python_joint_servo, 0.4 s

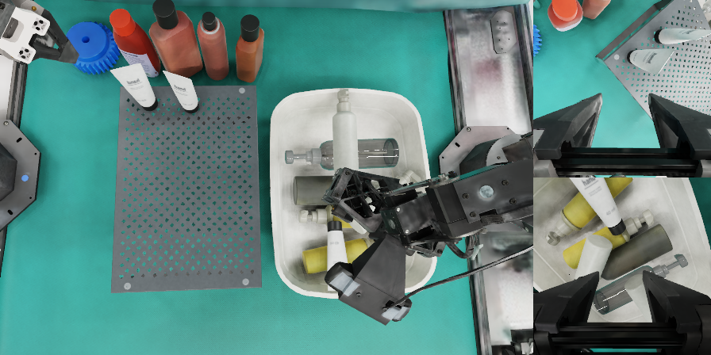R joints 18 -10 25 -4 71 -42, -83 -170 176, 5 8 -100, 47 88 10, 45. L joints 32 -33 26 -11 73 -23, 108 223 285, 5 -42 -90, -57 -76 32, 46. Camera -127 -8 691, 18 -5 -98, 0 -100 5
right.servo_j([0.319, -0.173, 0.432, -0.073, 1.244, -0.733])
right.gripper.move(0.045)
left.servo_j([0.556, -0.570, 0.454, -0.192, 1.282, -0.404])
left.gripper.move(0.046)

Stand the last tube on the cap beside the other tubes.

right.servo_j([0.435, -0.007, 0.333, -0.115, 1.304, -0.893])
left.servo_j([0.478, -0.760, 0.616, -0.108, 1.123, -0.219])
left.gripper.move(0.047)
